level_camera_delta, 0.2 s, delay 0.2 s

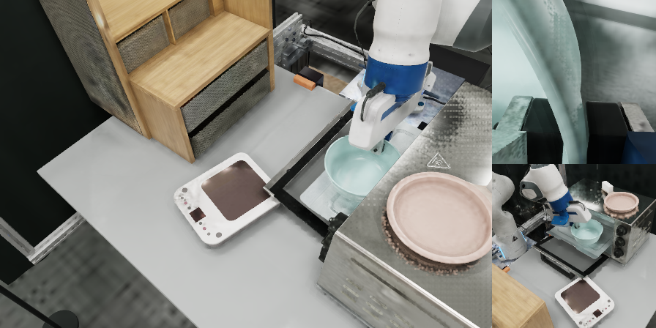R 188 564 462, -7 94 -34, 61 31 73, 5. Camera 715, -6 79 61, 100 8 0

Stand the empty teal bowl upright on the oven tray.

R515518483500500499495
